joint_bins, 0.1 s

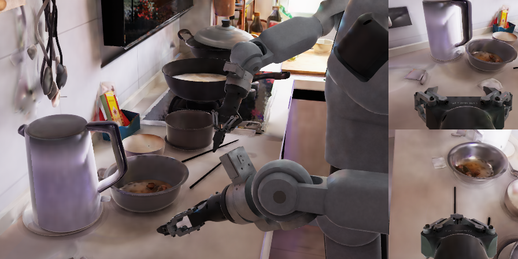R joints 6 32 -67 106 44 -23 -37, 404 -75 64, 6 64 -76, 100 -9 0, 0. L joints 129 -72 -73 -136 -29 30 30, 303 335 110, 79 -22 -56, -27 -96 0, 102. Camera -86 1026 655, 41 -82 -40, -89 -45 1

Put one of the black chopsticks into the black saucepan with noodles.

131 132 127 129 125 116 128 53 128 128 128 128 128 128 128 255
